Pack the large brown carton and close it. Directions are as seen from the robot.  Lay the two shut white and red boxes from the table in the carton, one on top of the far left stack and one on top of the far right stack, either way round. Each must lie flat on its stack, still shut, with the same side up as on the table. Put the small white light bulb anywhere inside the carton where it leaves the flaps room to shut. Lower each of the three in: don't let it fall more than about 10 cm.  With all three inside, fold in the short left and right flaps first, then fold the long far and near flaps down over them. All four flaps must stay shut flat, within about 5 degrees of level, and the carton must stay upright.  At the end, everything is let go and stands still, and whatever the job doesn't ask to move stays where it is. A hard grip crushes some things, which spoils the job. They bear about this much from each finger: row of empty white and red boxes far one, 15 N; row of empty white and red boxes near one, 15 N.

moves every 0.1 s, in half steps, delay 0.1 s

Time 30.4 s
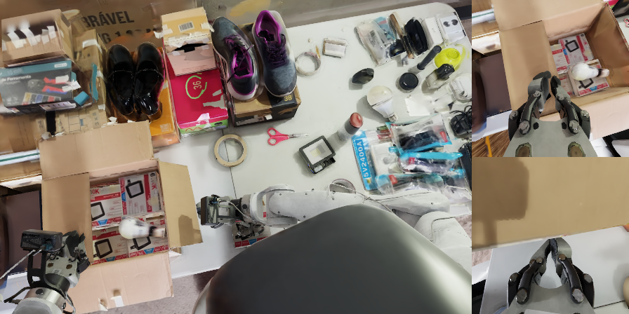C575 R462752278407536499498499600000e595696268 L408714260506561579600499493000e402609163

R534456506 L464484448502504501500
R560438517 L438474421501504503500
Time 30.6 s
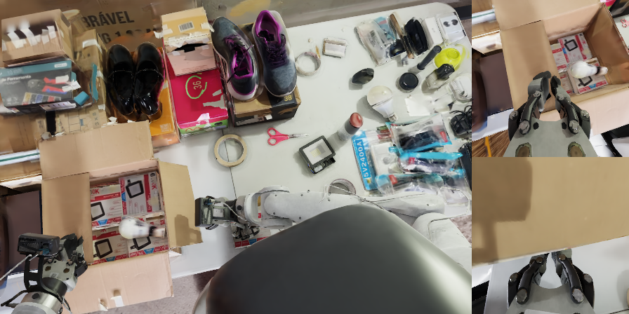C575 R465748279407536498498499600000e597695268 L405712255508560580600499491000e403605165

R562428513 L427468406502504501500e526430531
R548416510 L417468398501504503500e522446529
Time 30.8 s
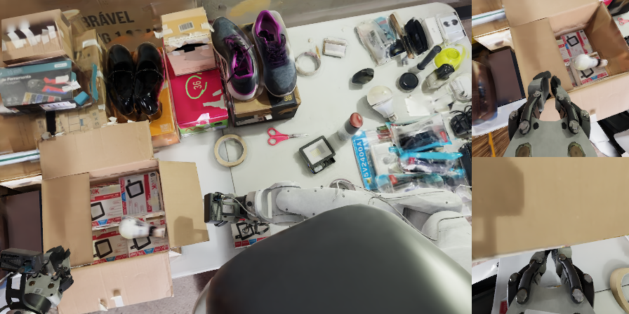C575 R471741280407537498498499600000e604692270 L398707247510558581599499489000e406598167

R534412506501502503500 L420474392501508503500
R517404501501506503500 L437518397504512502500
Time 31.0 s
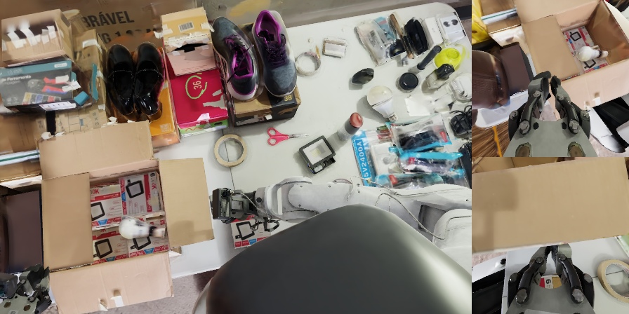C575 R474734280407536499499499600000e609689270 L393705239512557581599499486000e407596168

R505404498500508500500 L453562406506516500500
R486402492499506497500 L480600418506518496500
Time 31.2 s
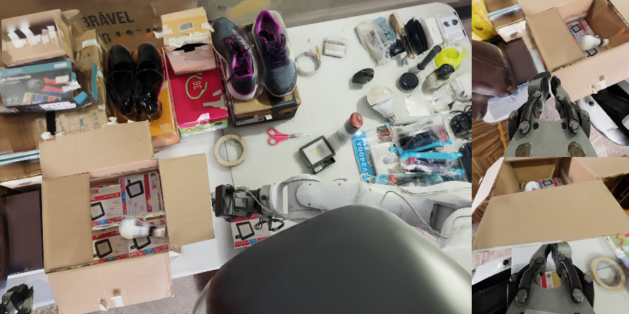C575 R475725281407537502501500600000e612686271 L387707229517555582598500479000e405600166

R475404492500508494500e479510504 L489614433508516497500e474636448
R458404487503508493500e451524508 L496616444510516498500e495652430
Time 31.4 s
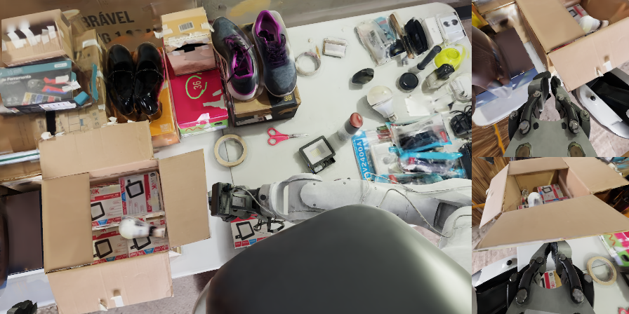C575 R473714280409541505505500600000e610687272 L387721220526552582595499470000e402616159

R447410482501506492500 L496616442510518498500
R432424476499504491500 L514590487509510499500
